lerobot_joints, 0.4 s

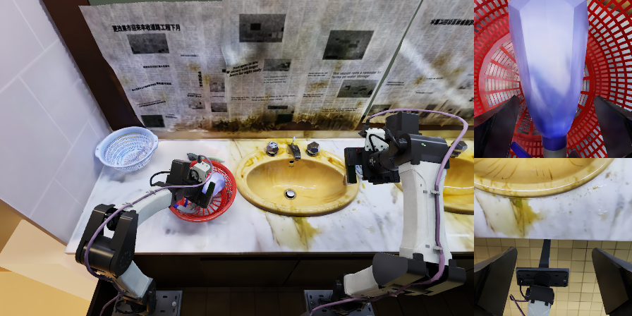R joints -11 85 110 -87 -6 -10, 276 -352 306, 48 2 -88, 2 -100 -1, 87. L joints -16 94 54 -9 18 12, 369 157 70, 52 -47 -71, -60 -79 9, 87. Camera -129 30 888, 65 -1 -76, -1 -100 1
{"right_j1.pos": -11.0, "right_j2.pos": 84.9, "right_j3.pos": 109.6, "right_j4.pos": -86.5, "right_j5.pos": -6.2, "right_j6.pos": -10.4, "right_grip.pos": 100, "left_j1.pos": -16.0, "left_j2.pos": 93.8, "left_j3.pos": 54.3, "left_j4.pos": -8.8, "left_j5.pos": 18.3, "left_j6.pos": 12.2, "left_grip.pos": 100}

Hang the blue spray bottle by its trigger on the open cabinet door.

{"right_j1.pos": -11.0, "right_j2.pos": 84.9, "right_j3.pos": 109.6, "right_j4.pos": -86.5, "right_j5.pos": -6.2, "right_j6.pos": -10.4, "right_grip.pos": 100, "left_j1.pos": -16.7, "left_j2.pos": 96.6, "left_j3.pos": 55.9, "left_j4.pos": -5.8, "left_j5.pos": 15.7, "left_j6.pos": 10.2, "left_grip.pos": 100}
